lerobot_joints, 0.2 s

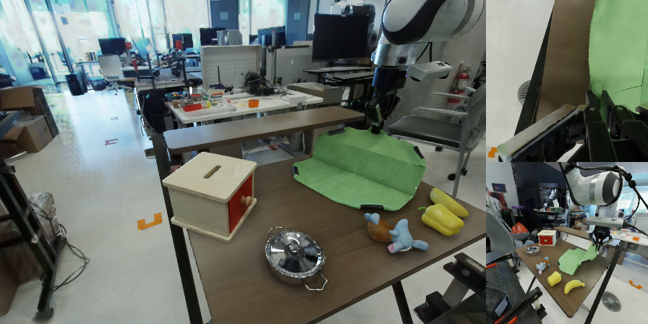R joints -19 56 13 -78 -14 133 -16, 722 -123 123, 0 0 -100, -23 97 0, 9. Camera 260 455 357, 83 -31 -46, -36 -93 -3
{"j1.pos": -19.2, "j2.pos": 55.8, "j3.pos": 12.7, "j4.pos": -77.7, "j5.pos": -14.3, "j6.pos": 132.6, "j7.pos": -15.9, "grip.pos": 10}

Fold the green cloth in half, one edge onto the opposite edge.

{"j1.pos": -17.8, "j2.pos": 47.0, "j3.pos": 13.8, "j4.pos": -87.4, "j5.pos": -13.7, "j6.pos": 133.2, "j7.pos": -11.3, "grip.pos": 0}
